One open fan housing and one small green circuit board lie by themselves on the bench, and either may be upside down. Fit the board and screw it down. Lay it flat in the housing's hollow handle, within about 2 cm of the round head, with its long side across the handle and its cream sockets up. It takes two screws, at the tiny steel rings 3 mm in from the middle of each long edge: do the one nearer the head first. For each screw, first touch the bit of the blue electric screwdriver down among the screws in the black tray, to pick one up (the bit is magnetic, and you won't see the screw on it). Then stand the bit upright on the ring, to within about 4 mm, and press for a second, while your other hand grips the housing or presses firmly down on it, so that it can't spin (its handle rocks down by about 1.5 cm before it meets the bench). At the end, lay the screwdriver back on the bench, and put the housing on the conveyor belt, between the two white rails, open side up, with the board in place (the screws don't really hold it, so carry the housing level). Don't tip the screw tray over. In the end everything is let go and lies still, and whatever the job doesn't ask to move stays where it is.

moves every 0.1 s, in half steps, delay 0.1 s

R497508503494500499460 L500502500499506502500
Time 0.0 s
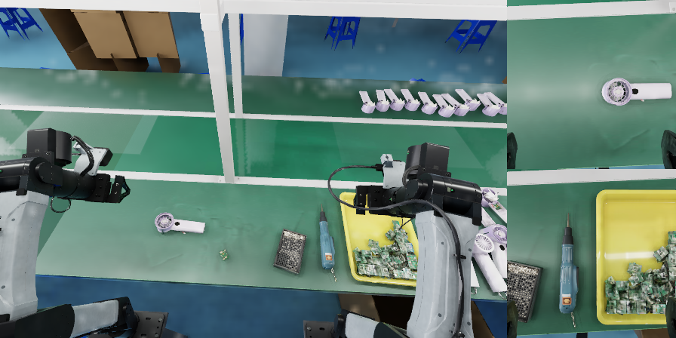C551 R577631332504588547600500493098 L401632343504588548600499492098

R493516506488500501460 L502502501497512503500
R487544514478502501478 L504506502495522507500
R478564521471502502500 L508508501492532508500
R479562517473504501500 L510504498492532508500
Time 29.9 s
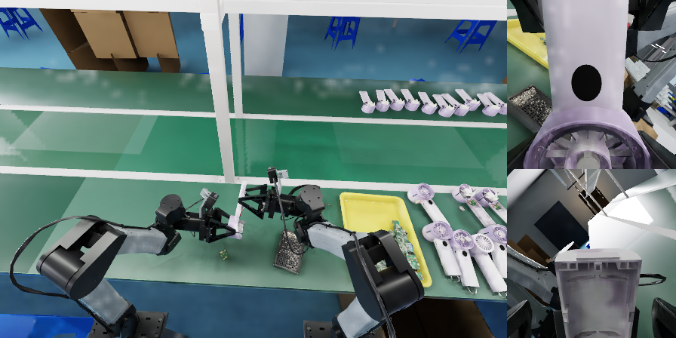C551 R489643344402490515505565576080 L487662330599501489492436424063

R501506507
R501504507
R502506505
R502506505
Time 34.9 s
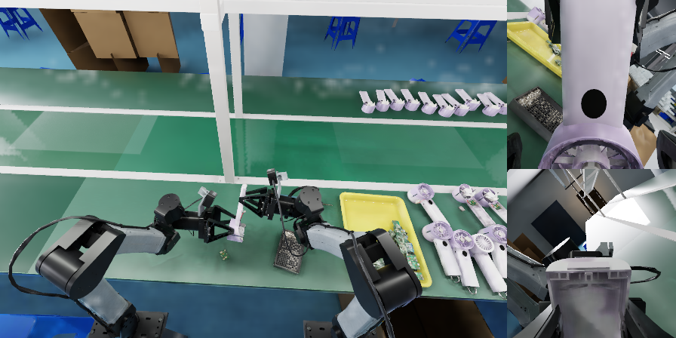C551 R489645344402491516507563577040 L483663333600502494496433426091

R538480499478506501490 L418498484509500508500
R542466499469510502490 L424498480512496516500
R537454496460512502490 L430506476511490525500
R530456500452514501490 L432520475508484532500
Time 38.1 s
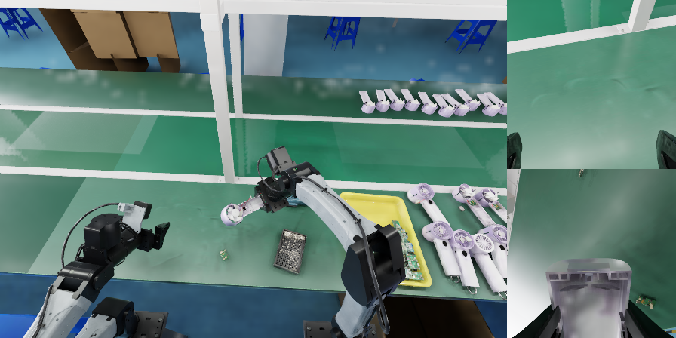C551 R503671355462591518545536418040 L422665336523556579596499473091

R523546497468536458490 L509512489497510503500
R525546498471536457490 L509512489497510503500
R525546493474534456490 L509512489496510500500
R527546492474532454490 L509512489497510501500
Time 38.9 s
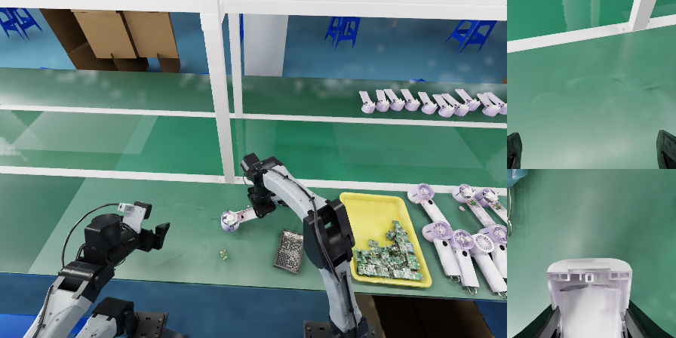C551 R504690356495600500535502406040 L423665336523556579596499473091

R518510495497512488490 L509510489497510501500
R515508496498512490490 L509510489497510501500
R515510496500510491490 L509510489497510501500
R516512494500510491490 L511510490497510503500
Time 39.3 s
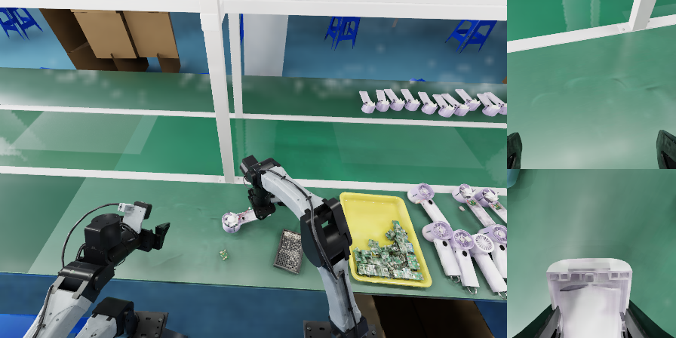C551 R504692356497600500534501406040 L423665336523556579596499473091

R516514494499510493490 L511510490497510503500
R512512497499510493490 L511510490497510501500
R512506499499510493490 L509510489497510501500
R512502499499510493490 L509510489497510501500
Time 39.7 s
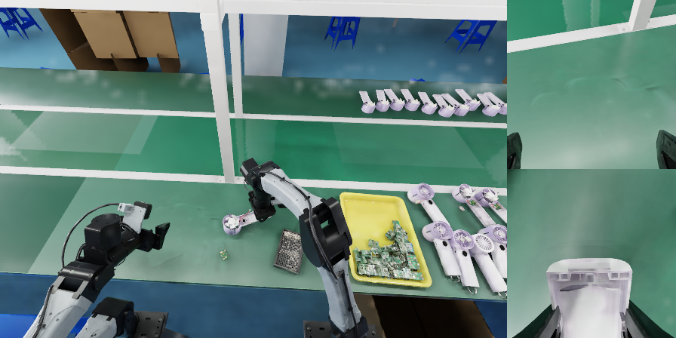C551 R505694356497600500534501406040 L423665336523556579596499473091

R512500497499510493490 L509510489497510501500
R513500495499510493490 L511510490497510501500
R514498493499510493490 L511510490497510503500
R514498493497510492490 L511510490497510501500
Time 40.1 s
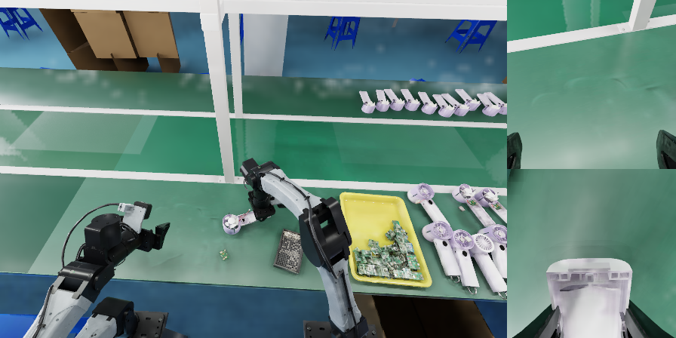C551 R505695356497600500533501406040 L423665336523556579596499473091

R513496495497510492490 L509510489497510501500
R513494495499510493490 L509510489497510501500
R513494495499510493490 L509510489497510501500
R513494495499510493490 L511510490497510501500
R513494495499510493490 L511510490497510503500
R513494495497510492490 L511510490497510503500
R513494495497508492490 L509510489497510501500
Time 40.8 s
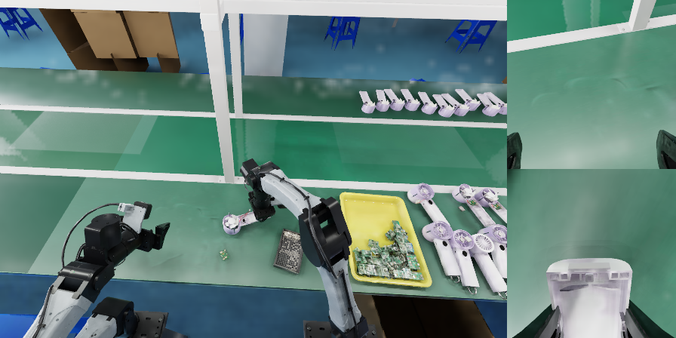C551 R505695356498600500532501405040 L423665336523556579596499473091

R511494494498504495490 L509510489497510501500
R508494497 L509510489497510501500
R505494498 L511510490497510501500
R505494498 L511510490497510503500
R505494498 L511510490497510501500
R505494498 L509510489497510501500
R505494498 L509510489497510501500
R505494498 L511510490497510501500
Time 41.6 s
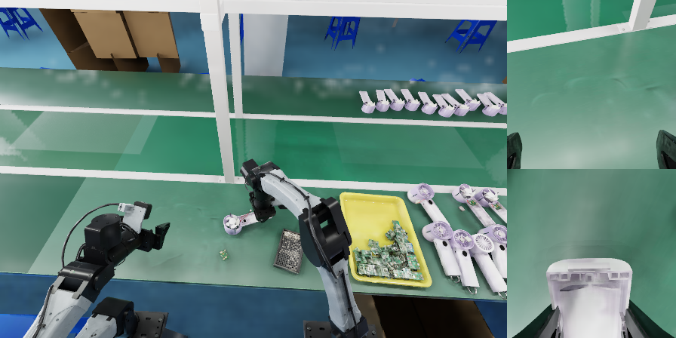C551 R506695356500600499531499405040 L423665336523556579596499473091

R503494499 L511510490497510501500
R502494501 L511510490497510501500
R501494503 L509510489497510501500
R498494504 L509510489497510501500
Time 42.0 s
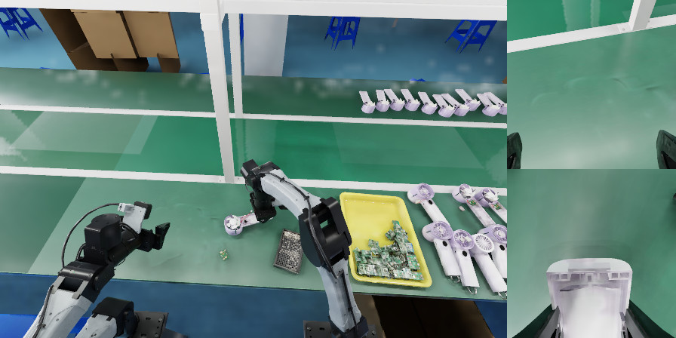C551 R506695355501600499530498405040 L423665336523556579596499473091

R498494504 L511510490497510501500
R498496504 L511510490497510501500
R498498504 L511510490497510503500
R498504504 L509510489497510501500
R498510504 L509510489497510501500
R498516505 L509510489497510501500
R498524504 L511510490497510501500
R499530502 L511510490497510501500
R502534501 L511510490497510501500
R499528502 L511510490497510501500
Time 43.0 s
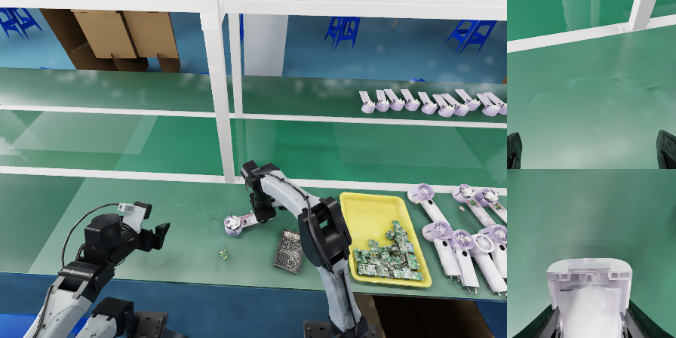C551 R506697355500600499530499405040 L423665336523556579596499473091

R498524504 L511510490497510501500
R498516504502502501532 L509510489497510501500
R499514502500502500532 L508508491497508503500
R500512500500502500526 L505506493499506502500
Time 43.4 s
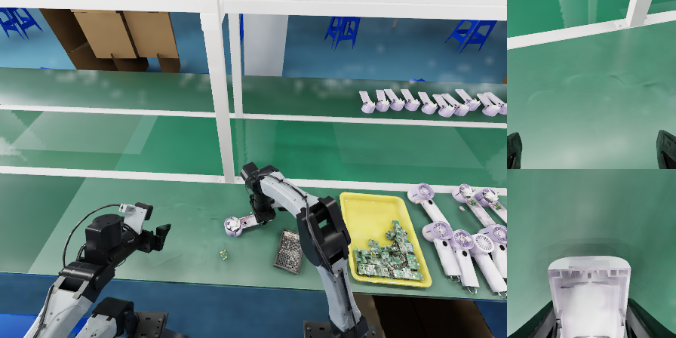C551 R506699356500600499530499405070 L423667335524558578596499471091

R503512499 L503502497
R501512498
R501512498
R501510498 L503498499
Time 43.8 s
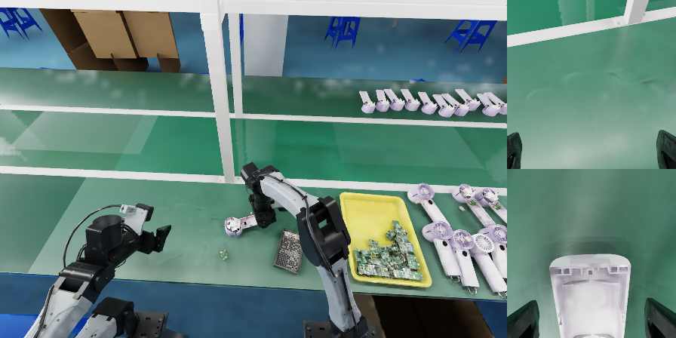C551 R506699356500600500529500404070 L423667335525558578596499471091

R503510499 L503500499
R501510498
R501510498
R503498499
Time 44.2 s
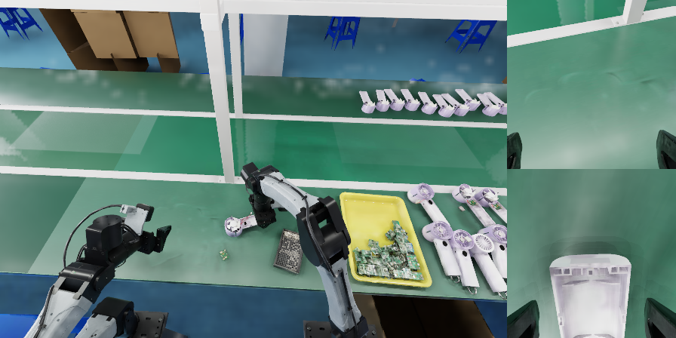C551 R506699356500600500529500404070 L424667335525558577595499470091

R503488499
R501460498
R500434500
R499416502500492500500
R502416495498486499500
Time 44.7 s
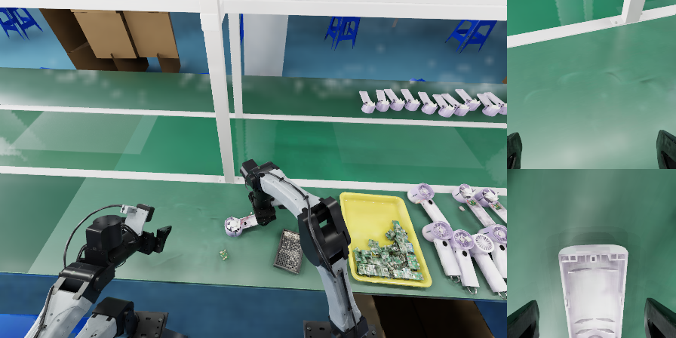C551 R505692357499600501529501404070 L424667335526558577595499469091

R503432484497472497480
R501446477495462496480
R495458472495452496488
R488460473498446499500
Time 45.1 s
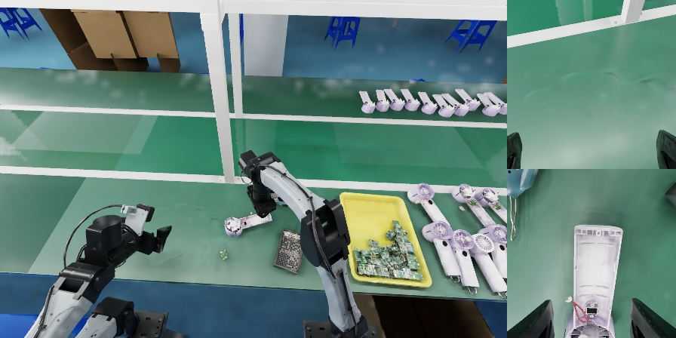C551 R504684356500600499542499409051 L424667335526558577595499469091

R482464470500442500500
R479464469500442500500
R472460468501440503500
R469458467503440503500
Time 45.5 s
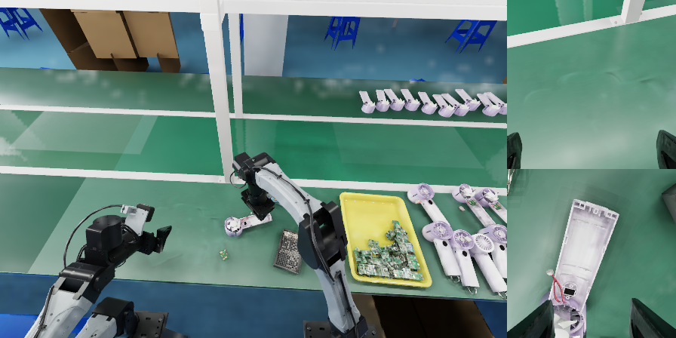C551 R501682351502600497564496424050 L424667335526558577595499469091

R466462463505440504500
R465462461505442504500
R461462459504442506500
R462466457504442506500
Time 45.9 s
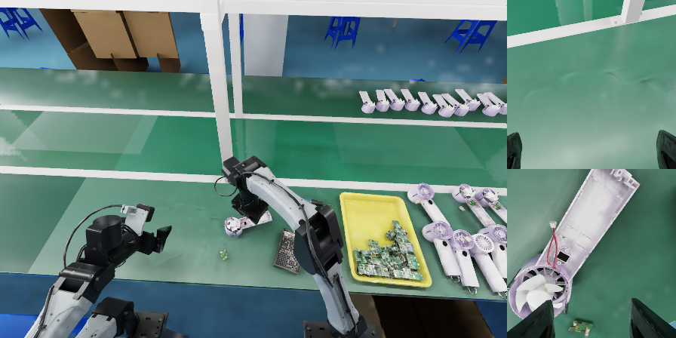C551 R494680344502600497583496445050 L424667335526558577595499469092

R462474457505442504500
R460476456504442506500
R460480456502444505500
R461484459502444505500
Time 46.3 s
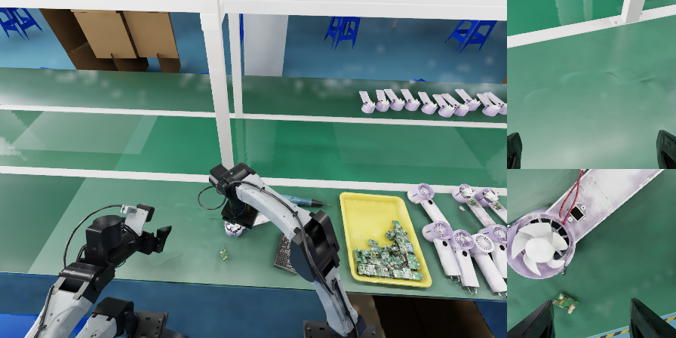C551 R487680337503600497595497470050 L424667335526558577595499469092

R463490460502444505500
R463494460502442505500
R464500462502442505500
R462502468503442508500
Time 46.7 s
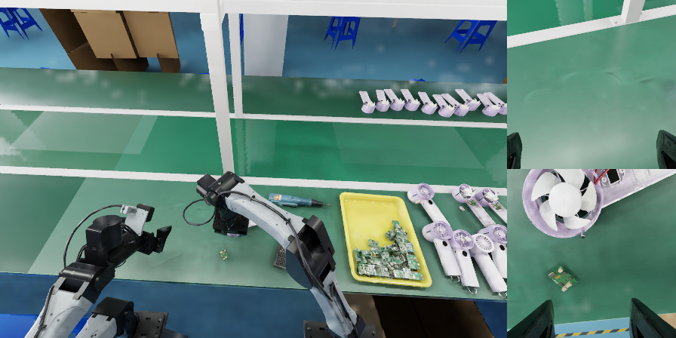C551 R481681330504600497600496496050 L424667335526558577595499469092

R464506473503444508500
R467510477503444508500
R471514481503442508500
R472518484501442507500
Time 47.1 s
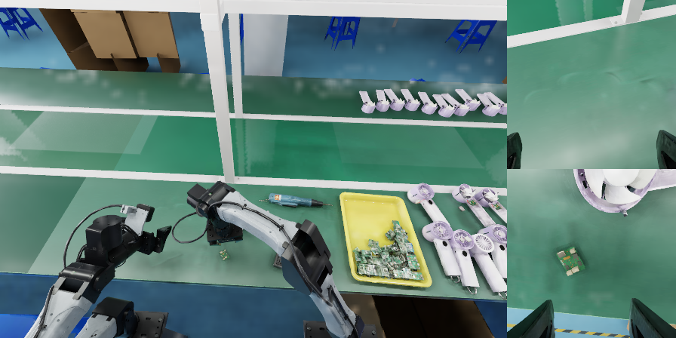C551 R477684325504600497597497523050 L424667335526558577595499469092

R476522490501444507500
R478522495503448508500
R486522498501462507500
R488520501501472507500
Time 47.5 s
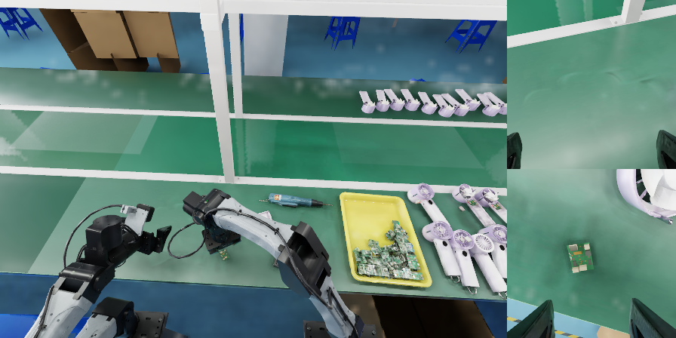C551 R475688322504600497589498545050 L424667335526558577595499469092

R488516503501480507500
R488516503501484507500
R488516501501486507500
R490514502502490505500
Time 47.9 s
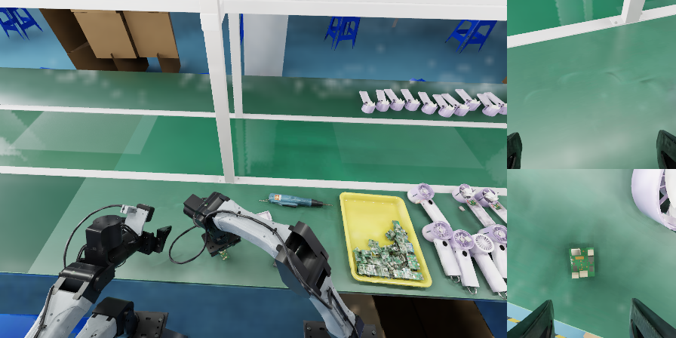C551 R475690323503600498586498551050 L424667335526558577595499469092

R491516500502492505500
R490516502502494505500
R493514501500496504500
R492506503500496504500
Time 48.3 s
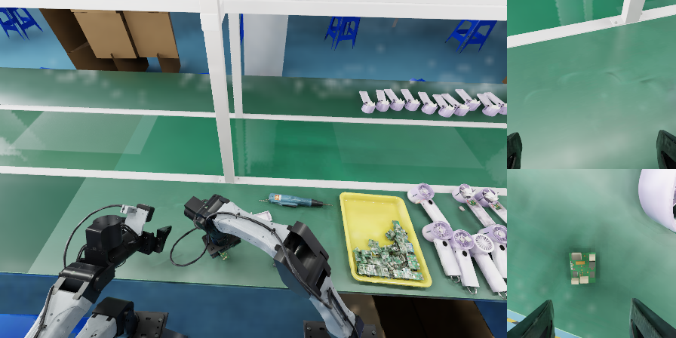C551 R475692322503600498585499553050 L424667335526558577595499469092

R492504503500496504500
R493504501500496504500
R493504501
R493504501
R493504501
R495504502
R493504501
R493504501
R495504502
R494504499
R493504501
R495504502
R494510499
R492516499500498504500
R491530496
R489538495500500504500
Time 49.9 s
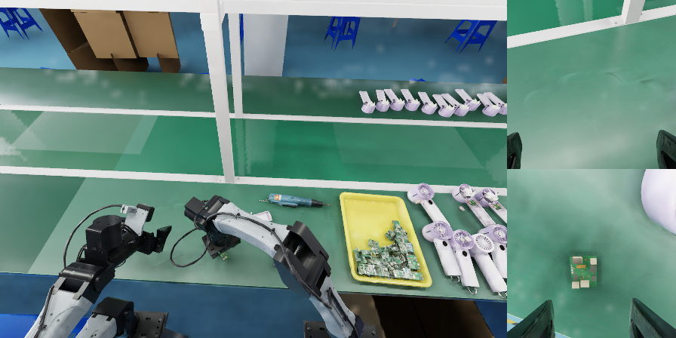C551 R475694322503600498585499553050 L424667335526558577595499469092

R488532497
R487530501
R488530503
R491532500
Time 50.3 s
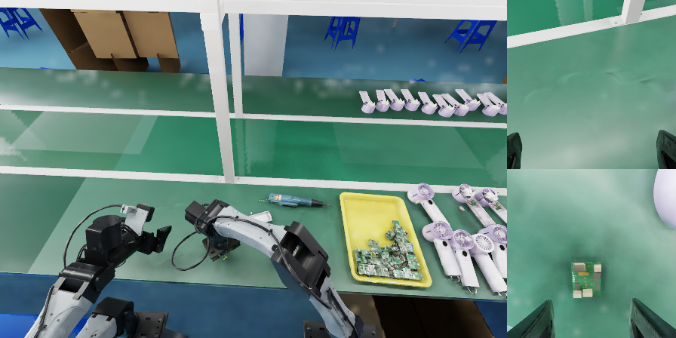C551 R474697322502600499585499553050 L424667335526558577595499469092

R494532499
R494530499
R493528501
R493526501
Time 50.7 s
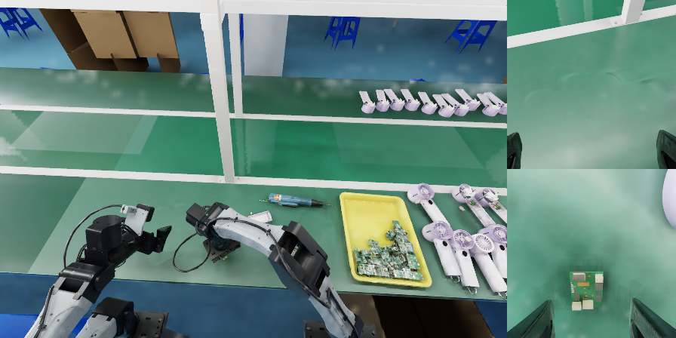C551 R474700322502600499585499553050 L424667335526558577595499469092

R494524499
R494522499
R494520499
R496516500
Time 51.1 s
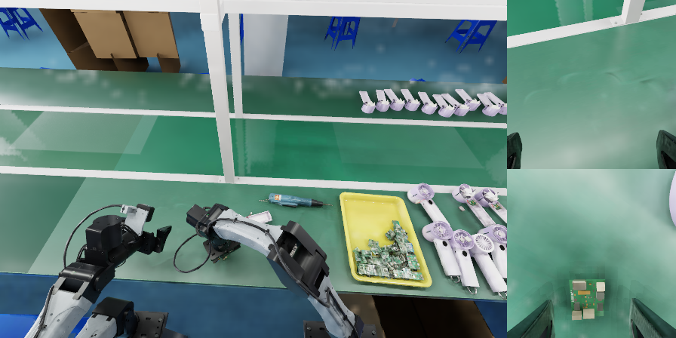C551 R474702322501600499585499553050 L424667335526558577595499469092

R496514498
R496514498
R496514498
R496512498
R497512497
R497514497
R497514497
R497512497
R496512498
R496512498
R496512498
R496514498
R495516498
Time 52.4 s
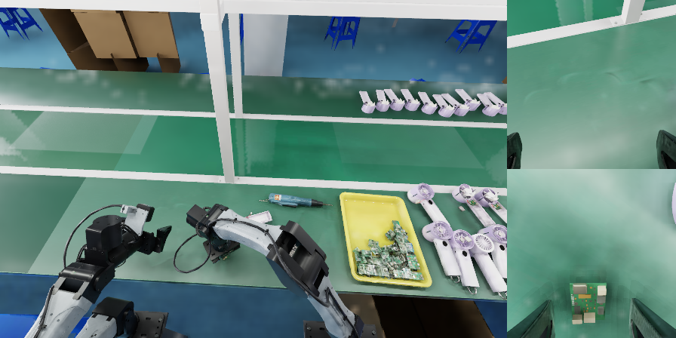C551 R474702322501600499585499553050 L424667335526558577595499469092

R495516498
R495514496
R497510497
R497506497
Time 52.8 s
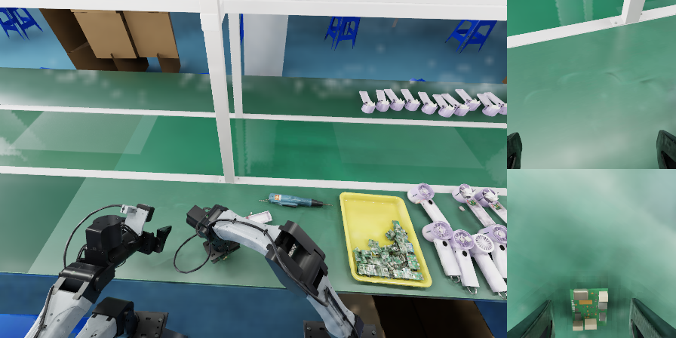C551 R473703322501600499585499553050 L424667335526558577595499469092

R499504497
R499504497
R499502497
R499504497
R499504497
R499504497
R499504497
R498504499
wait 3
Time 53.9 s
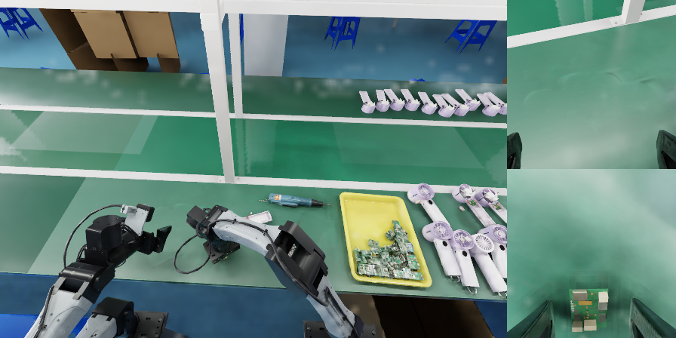C551 R473703322501600499585499553050 L424667335526558577595499469092

hold
R496500498499500502464
R498500499499500502464
R498500499500500500481
R501500498500500500494
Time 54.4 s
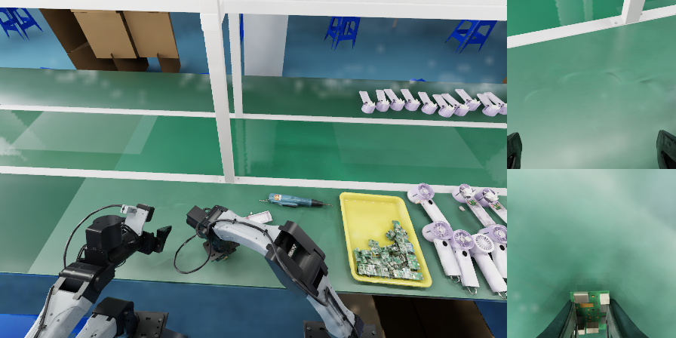C551 R473704322501600499585500553021 L424667335526558577595499469092

R501500498498500499494
R501500498498500499494
R501500498498500499504
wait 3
R500490500
R500478500
R500452500
R497428501
R505408509501504503500
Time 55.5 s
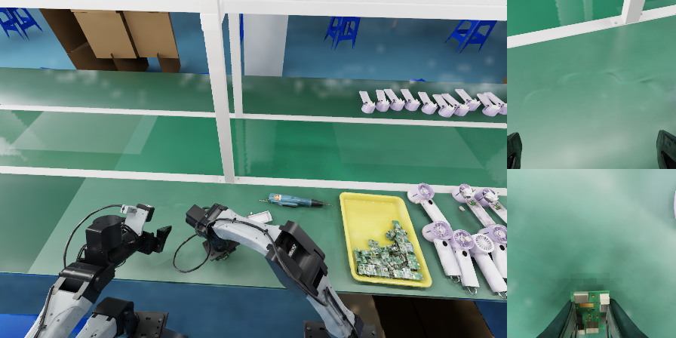C551 R473700323502600499585499553021 L424667335526558577595499469092

R514394513502508501500
R538394534500514500500
R555392555500518500500
R571414568500520500500
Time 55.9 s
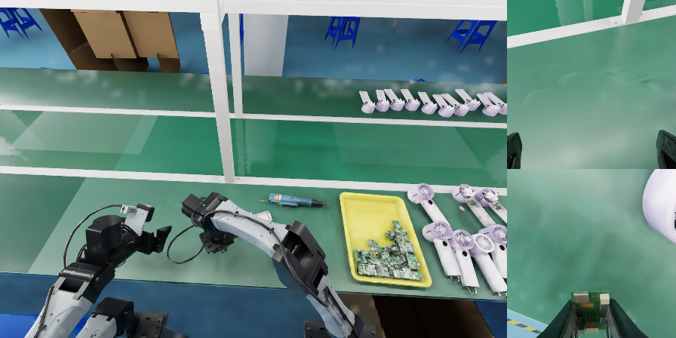C551 R474687327501600499587500549021 L424667335526558577595499469092

R575436568500516500500
R570454559498510499500
R561468560500508500500
R556478566504508502500
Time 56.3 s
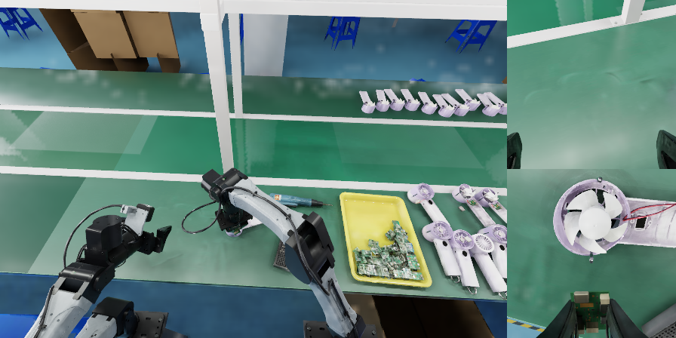C551 R486681339501600498592500538021 L424667335526558577595499469092

R553494563502508501500
R547514553500508500500
R535524546500506500500
R523526536502504501500
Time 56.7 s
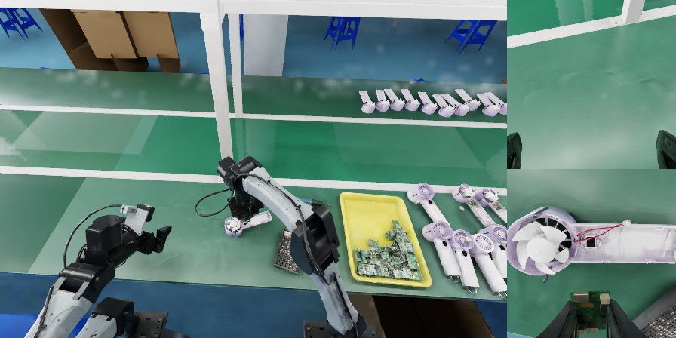C551 R494682348501600498595500532021 L424667335526558577595499469092

R514524528504502502500
R507528518
R505526513502500501500
R503524512
